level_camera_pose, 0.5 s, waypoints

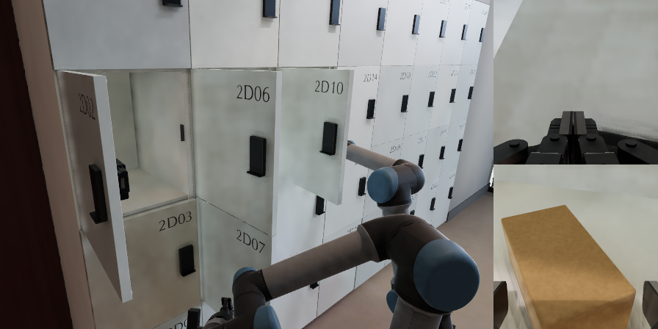R 137 410 1632, -73 42 53, 59 -1 81, 85. L -47 685 772, 12 43 90, 6 -90 42, 1. Camera 888, 0 30 95, 100 0 0
R534603658427542553559499581085 L488671443512543590506410542001

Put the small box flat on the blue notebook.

R530604650427543553559500581085 L488671443513543590506410542000
